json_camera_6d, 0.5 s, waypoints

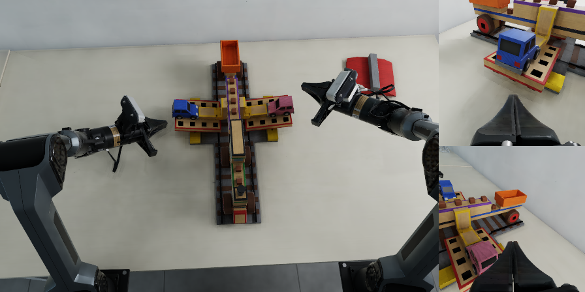R 224 -150 835, -75 -41 52, 56 -81 16, 0. L -159 -59 903, 75 -24 62, 54 76 -35, 0. Camera 827, 0 -43 -90
{"right": {"position": [0.224, -0.150, 0.835], "rotation": [-0.355, -0.414, -0.838, 0.561, -0.812, 0.163], "gripper": 0.000}, "left": {"position": [-0.159, -0.059, 0.903], "rotation": [0.386, -0.598, -0.702, 0.540, 0.764, -0.355], "gripper": 0.000}}

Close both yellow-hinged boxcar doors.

{"right": {"position": [0.246, -0.088, 0.878], "rotation": [-0.393, -0.559, -0.730, 0.469, -0.805, 0.364], "gripper": 0.000}, "left": {"position": [-0.149, -0.058, 0.919], "rotation": [0.369, -0.596, -0.713, 0.538, 0.763, -0.360], "gripper": 0.000}}
